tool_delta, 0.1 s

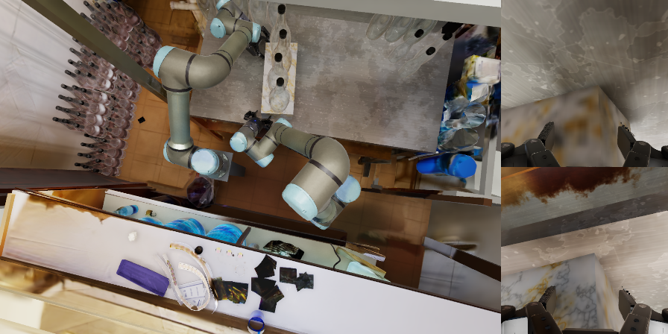R -51 1219 340, 30 74 60, -89 0 45, 70. L -28 1228 683, 66 60 -45, 56 0 83, 71. Camera 1282, -10 99 6, 100 10 0

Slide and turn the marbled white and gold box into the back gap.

R500500500500500500501 L500499500500500500499
